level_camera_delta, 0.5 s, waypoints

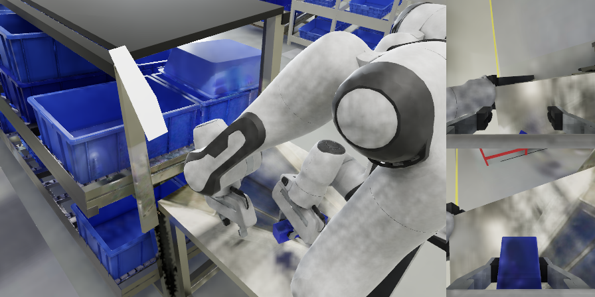R 183 765 607, -31 94 -15, -35 3 93, 41. L 27 688 551, 23 90 -36, -49 43 76, 72. Camera 843, 0 61 79, 100 0 0

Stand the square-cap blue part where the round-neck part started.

R496499507486527462459 L500500500500500500501
